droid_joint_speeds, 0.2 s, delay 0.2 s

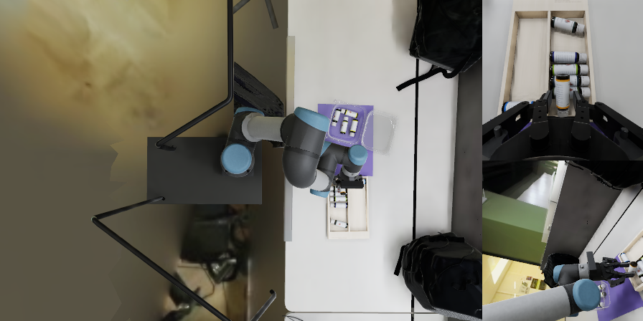R joints -196 -61 129 -165 -116 72, 472 -109 55, 0 -45 -89, -100 0 0, 36. Camera 38 -51 1980, -1 3 -100, 100 0 -1

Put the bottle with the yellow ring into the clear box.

[-0.01, 0.02, 0.00, -0.03, 0.00, -0.01, 0.58]
